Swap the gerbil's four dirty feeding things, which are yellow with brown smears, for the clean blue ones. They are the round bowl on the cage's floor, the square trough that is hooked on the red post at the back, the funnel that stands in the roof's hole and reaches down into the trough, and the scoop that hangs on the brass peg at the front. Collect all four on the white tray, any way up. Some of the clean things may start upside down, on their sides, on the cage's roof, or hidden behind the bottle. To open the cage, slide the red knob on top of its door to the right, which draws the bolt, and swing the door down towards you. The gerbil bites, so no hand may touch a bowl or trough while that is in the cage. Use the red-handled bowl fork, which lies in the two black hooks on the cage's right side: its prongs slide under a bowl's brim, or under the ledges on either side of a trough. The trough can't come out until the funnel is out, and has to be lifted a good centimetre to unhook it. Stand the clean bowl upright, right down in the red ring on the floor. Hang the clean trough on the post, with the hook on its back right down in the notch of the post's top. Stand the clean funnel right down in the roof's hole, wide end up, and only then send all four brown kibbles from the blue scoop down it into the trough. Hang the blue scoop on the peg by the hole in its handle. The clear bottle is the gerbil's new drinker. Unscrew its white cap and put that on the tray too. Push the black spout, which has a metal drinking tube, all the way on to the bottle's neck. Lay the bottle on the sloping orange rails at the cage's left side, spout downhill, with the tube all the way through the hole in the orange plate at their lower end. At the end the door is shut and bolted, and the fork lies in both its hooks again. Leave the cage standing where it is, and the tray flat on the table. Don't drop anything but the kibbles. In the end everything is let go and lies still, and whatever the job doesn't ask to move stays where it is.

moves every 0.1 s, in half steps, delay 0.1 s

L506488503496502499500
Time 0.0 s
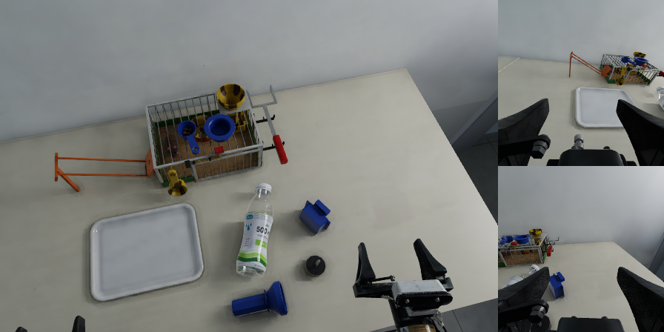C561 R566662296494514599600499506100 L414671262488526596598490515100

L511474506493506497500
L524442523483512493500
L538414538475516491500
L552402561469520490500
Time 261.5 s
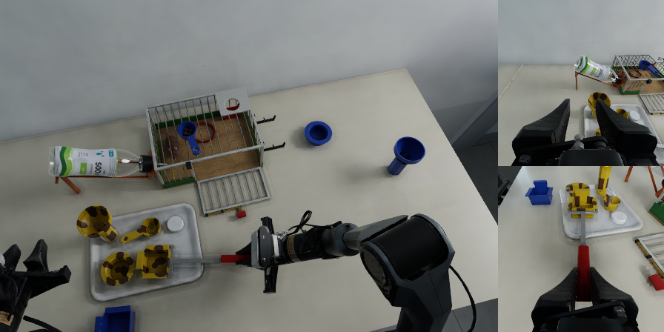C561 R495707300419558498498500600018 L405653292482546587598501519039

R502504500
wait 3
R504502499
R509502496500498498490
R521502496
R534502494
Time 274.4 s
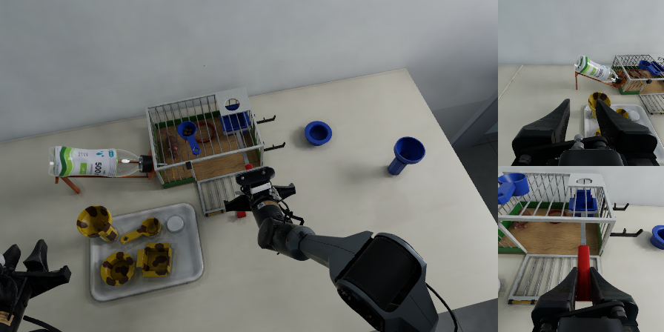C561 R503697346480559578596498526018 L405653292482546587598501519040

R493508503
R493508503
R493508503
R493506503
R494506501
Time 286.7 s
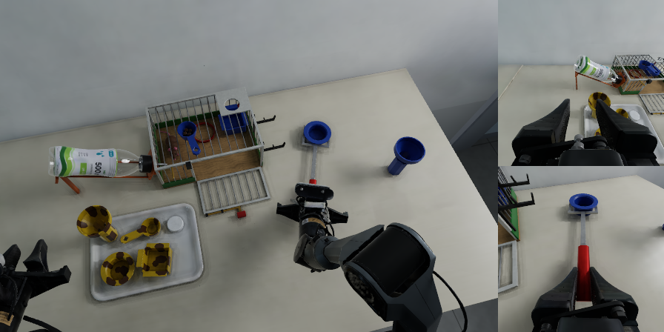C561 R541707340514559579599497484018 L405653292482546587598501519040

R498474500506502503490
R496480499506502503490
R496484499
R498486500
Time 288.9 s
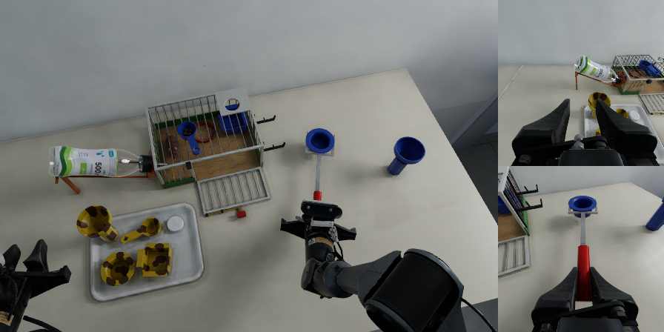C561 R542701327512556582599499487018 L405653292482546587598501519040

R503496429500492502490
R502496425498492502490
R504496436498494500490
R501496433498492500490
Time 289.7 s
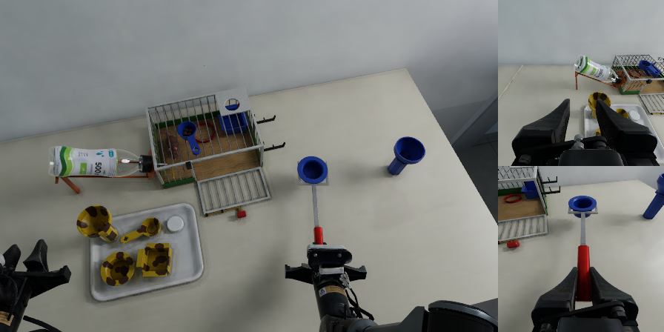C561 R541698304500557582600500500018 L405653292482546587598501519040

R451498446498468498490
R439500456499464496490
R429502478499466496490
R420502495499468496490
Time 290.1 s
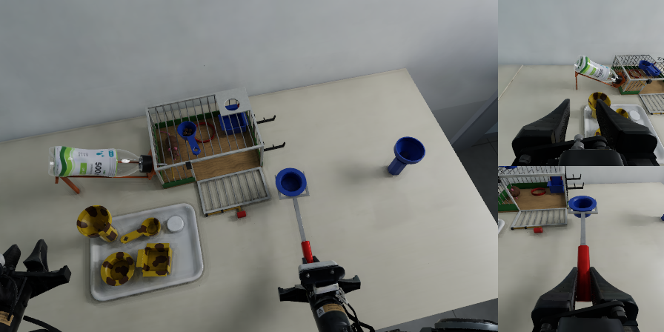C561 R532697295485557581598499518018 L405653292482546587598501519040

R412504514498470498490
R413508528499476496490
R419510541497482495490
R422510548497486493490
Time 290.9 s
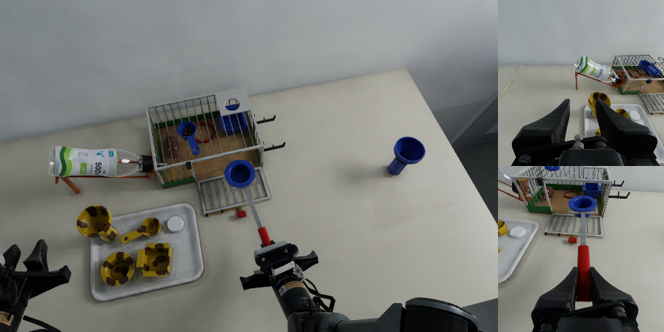C561 R510697306473558577594499533018 L405653292482546587598501519040

R448510547499496496490
R445510553
R450510547
R449510553
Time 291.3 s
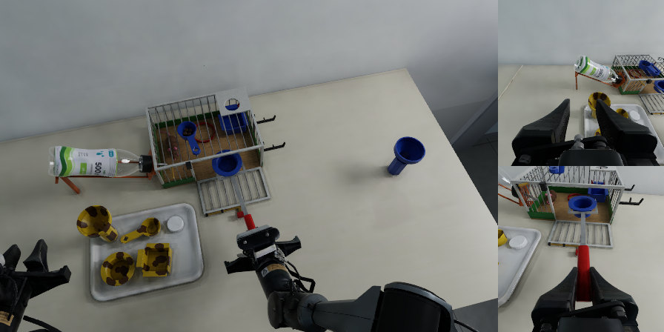C561 R502697313474558577594498533018 L405653292482546587598501519040

R448510559496500497490
R455512553
R453510556498502498490
R453512562498504500490
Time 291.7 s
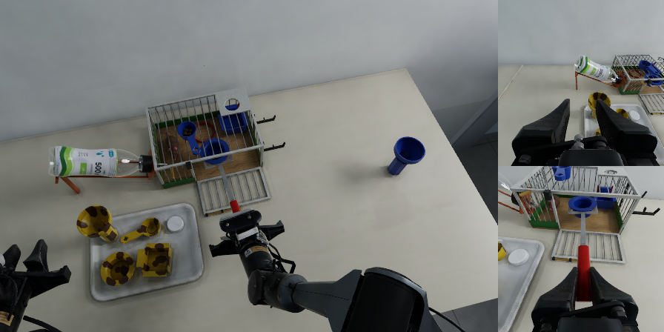C561 R494698322474558577594498533018 L405653292482546587598501519040

R459512557
R463512556496504499490
R467514555
R470512549496502499490
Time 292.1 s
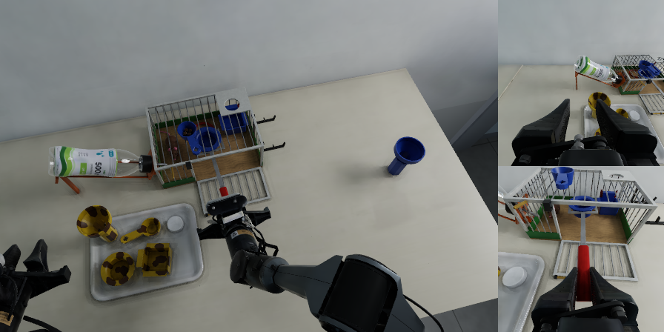C561 R487698331476557578595498530018 L405653292482546587598501519040

R475512544
R481512537
R487512528
R489510524494498501490
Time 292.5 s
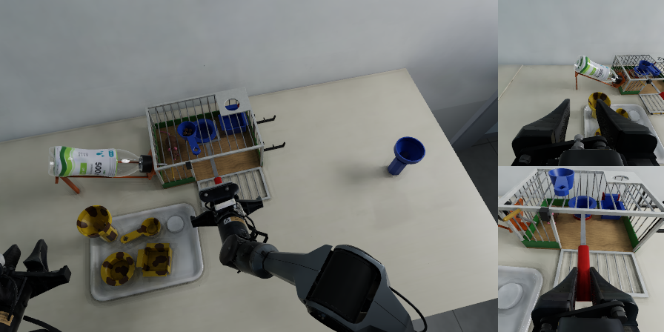C561 R484699338477558578596498529018 L405653292482546587598501519040

R490508522
R490506522
R490506520
R491508515
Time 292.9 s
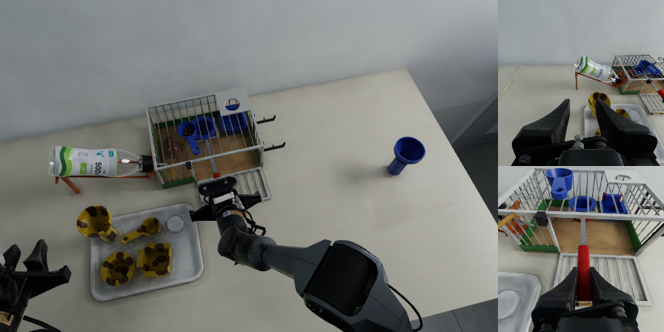C561 R483700341477559578596498529018 L405653292482546587598501519040

R491506515
R491506517498500502490
R493504515
R494506511
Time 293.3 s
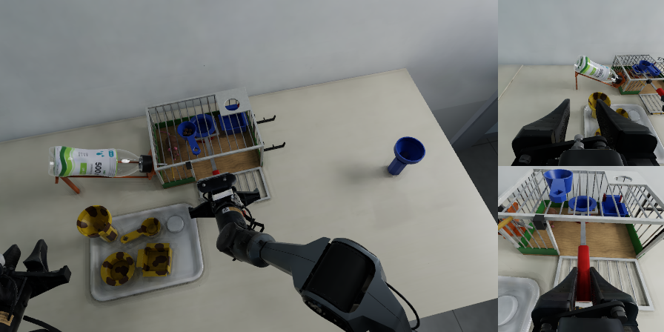C561 R483700343478559578596498528018 L405653292482546587598501519040

R495506507
R495506507
R495504507
R495504505
R495504503
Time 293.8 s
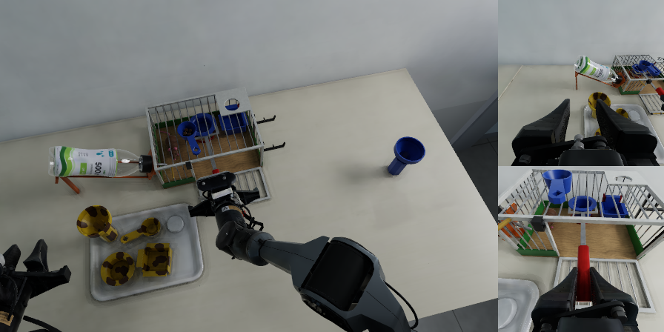C561 R483700343478559578596499528018 L405653292482546587598501519040

R496504501
hold
hold
hold
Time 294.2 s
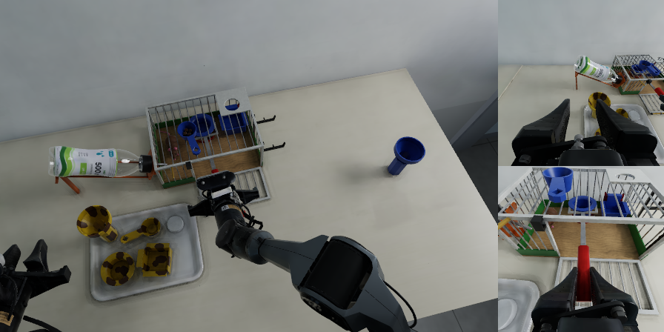C561 R482700344477560577596499529018 L405653292482546587598501519040

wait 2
R500500502
R500502502502500502490
R500506502
R497512504
R500516502
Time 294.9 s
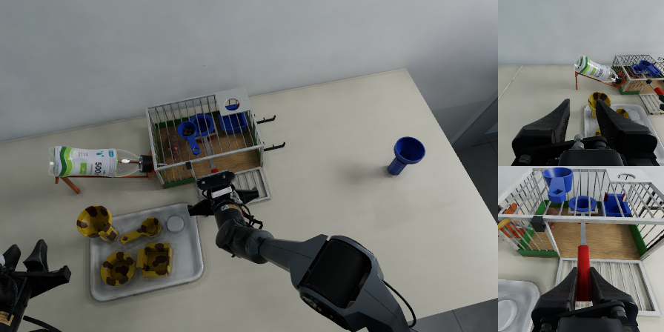C561 R482701344477559577596500529018 L405653292482546587598501519040

R500518502
R500512502
R500510502
R502512502
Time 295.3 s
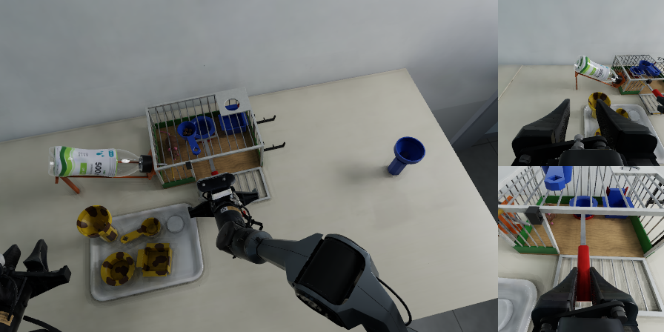C561 R482704344477560577596500529018 L405653292482546587598501519040

R502508502
R502508500
R502508498
R502506498
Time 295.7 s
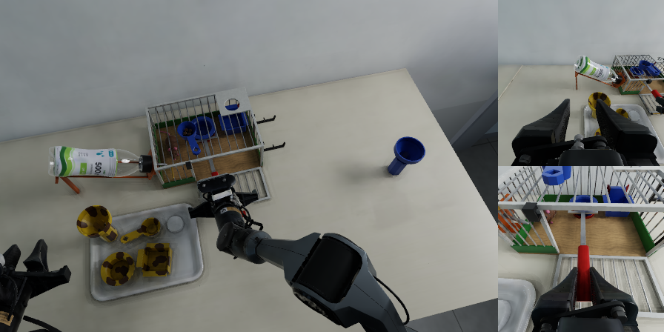C561 R482705344476559577596501529018 L405653292482546587598501519040

R502506498
R504504499
R504504499
R504504499
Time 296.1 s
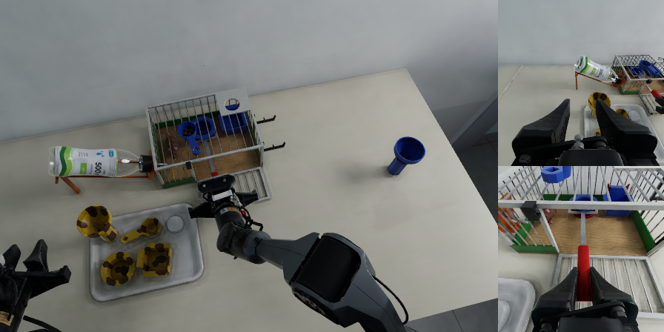C561 R481706344476559577596501529018 L405653292482546587598501519040

R504504499
R504504499
R502504498
R502504498
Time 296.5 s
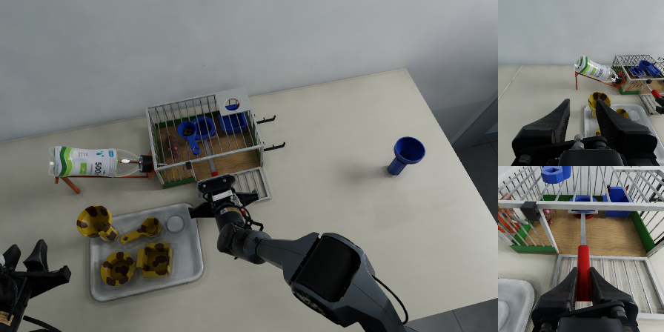C561 R482706344476559577596500529018 L405653292482546587598501519040

hold
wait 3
R501498496
R502498492500502500490
R503498484
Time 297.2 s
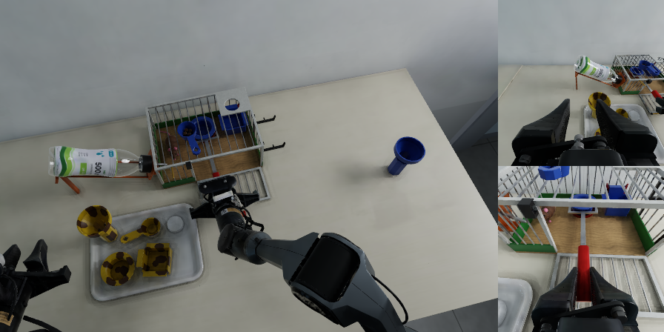C561 R482706344477559577596500529018 L405653292482546587598501519040

R505496476
R508496471
R506490469
R504486468
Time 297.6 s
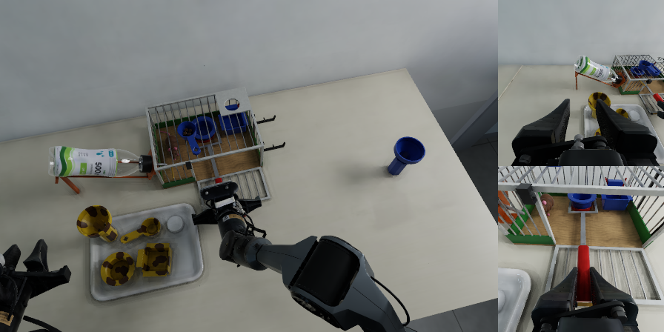C561 R484708340478560577596498528018 L405653292482546587598501519040

R504486468
R504486468503502505490
R504486466
R506486456
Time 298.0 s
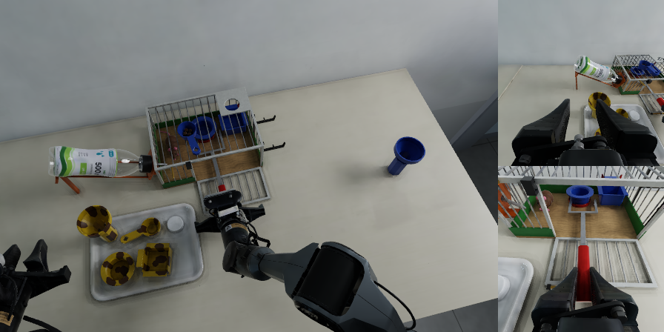C561 R486708335479560578596499527018 L405653292482546587598501519040

R509484445
R516478436501494504490
R524472429501490504490
R537468434501488504490
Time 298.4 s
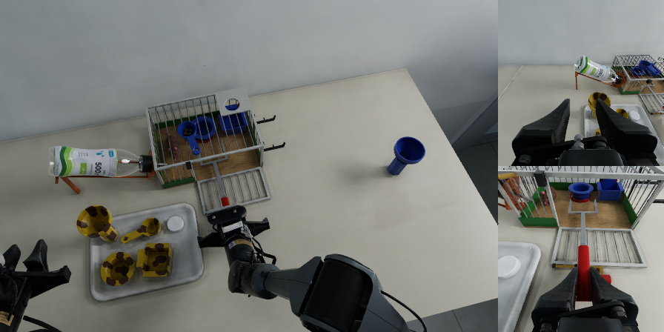C561 R489706326478559577596499528018 L405653292482546587598501519040

R548464440501488504490
R553464445502490502490
R558466450502494500490
R564470453
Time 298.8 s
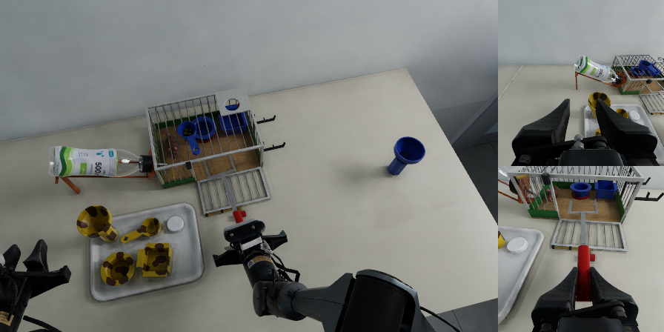C561 R498702316473559576594499534018 L405653292482546587598501519040

R568472454500498500490
R547480468
R550480473500502500490
R561480471500506498490
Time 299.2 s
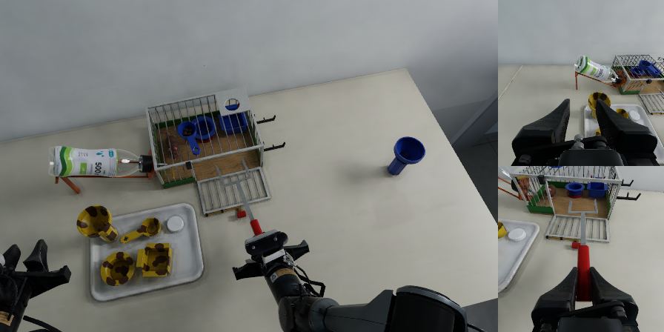C561 R508698309472559575593498536018 L405653292482546587598501519040

R571478469499508496490
R577476472499510494490
R582472477497512493490
R562478483497510493490
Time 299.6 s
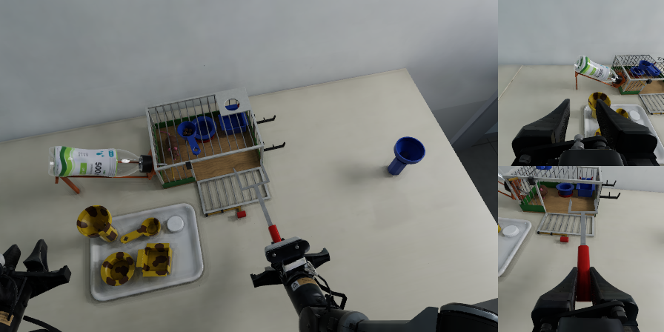C561 R519694304476560576595497532018 L405653292482546587598501519040

R558472495497508495490
R558464505496508497490
R551452532498508500490
R543448553498510502490
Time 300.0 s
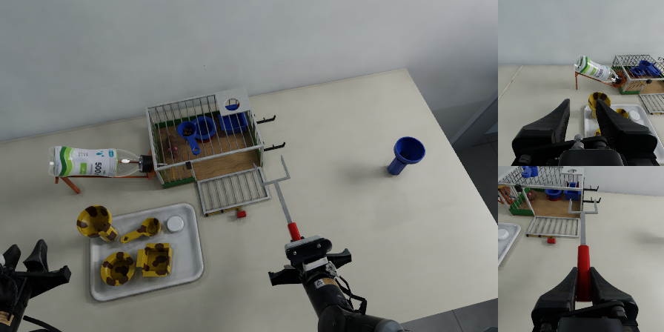C561 R529687305481560578596495527018 L405653292482546587598501519040

R521452569497508504490
R504456576499504506490
R495462578500502508490
R489474581501500506490
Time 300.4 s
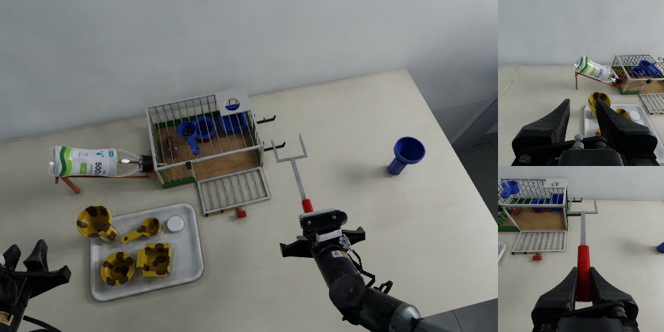C561 R534680316486560579598497519018 L405653292482546587598501519040

R484482584
R480486586501496504490
R483490558
R481496557
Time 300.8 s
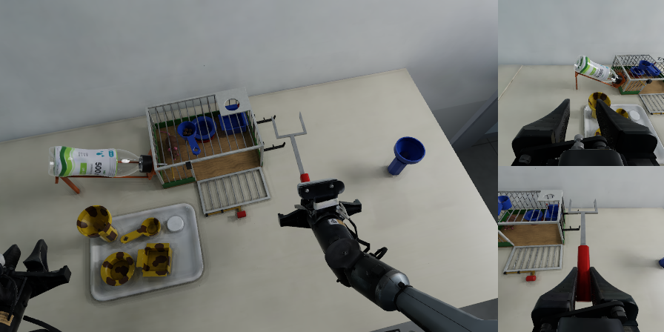C561 R533677330486559580598498518018 L405653292482546587598501519040

R477500567
R475502579
R472504584500494502490
R470508584500492502490
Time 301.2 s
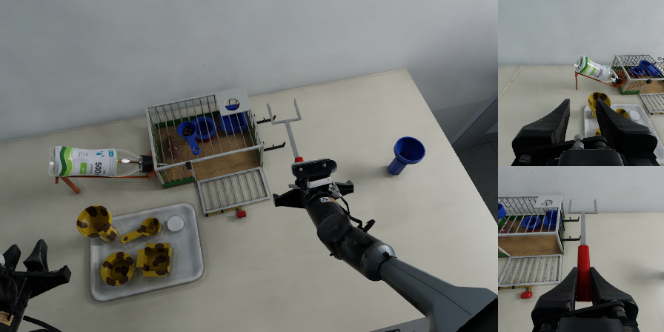C561 R530678343486559579598498519018 L405653292482546587598501519040

R470510580500492502490
R471510576500492502490
R472510570499492504490
R474510560499492504490
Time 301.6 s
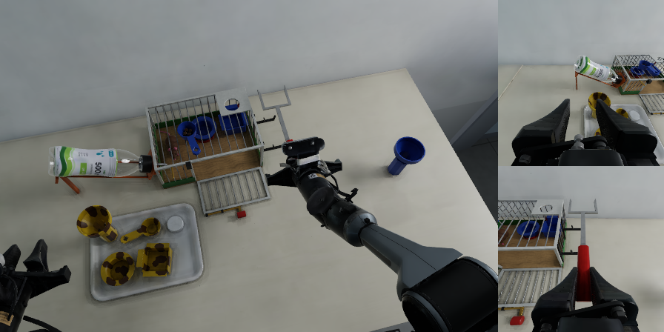C561 R527681354483559579598498522018 L405653292482546587598501519040

R478508551499494504490
R483504535
R487506524
R488510518
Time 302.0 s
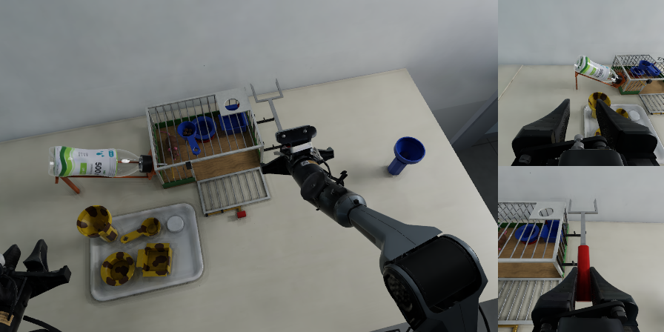C561 R524683361481559578597499525018 L405653292482546587598501519040

R489512516502498502490
R491510515
R493506515
R493504513
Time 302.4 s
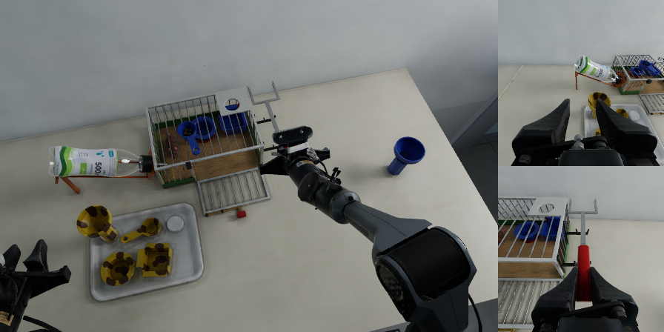C561 R523687363480560577597499526018 L405653292482546587598501519040

R493504513
R496502511
R494498509
R495492507
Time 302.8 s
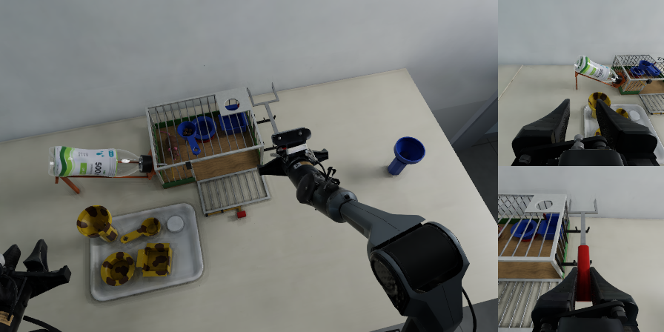C561 R522689363480560577597499526018 L405653292482546587598501519040

R497490507
R497490507
R497490507
R497492506
